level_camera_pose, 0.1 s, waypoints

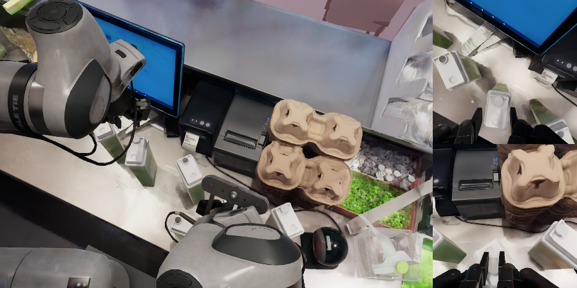R 40 675 178, 24 82 52, 91 0 -42, 17. L -208 615 366, -1 99 14, 100 0 8, 40. Camera 906, 0 89 45, 100 0 0
R510669295524582552591500458017 L448654341499599514600500508040

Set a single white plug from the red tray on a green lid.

R511673297524581553591500459000 L448654341499599513600500507040
